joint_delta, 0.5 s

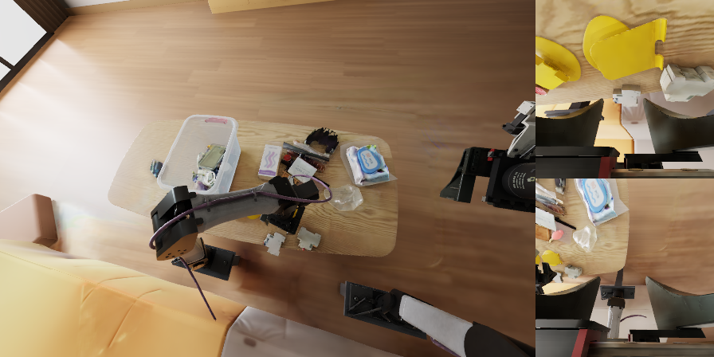R joints -11 86 110 -88 -5 -10, 272 -350 315, 46 1 -89, 1 -100 -1, 87. L joints -53 107 75 -61 -1 -42, 161 60 61, -1 5 -100, -21 -98 -5, 75. Camera 54 -2 728, 38 19 -90, 23 -97 -11

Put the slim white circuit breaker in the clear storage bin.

L483491485525512475499
